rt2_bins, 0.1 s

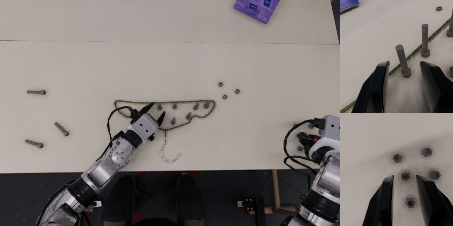R 325 -364 44, 58 -3 -82, -7 -100 -1, 25. L 338 54 31, 85 -45 -28, -51 -83 -22, 35. Camera 151 24 719, 26 -1 -97, 15 -99 5

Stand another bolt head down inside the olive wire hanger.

0 128 128 128 128 128 128 178 127 129 135 132 127 128 148
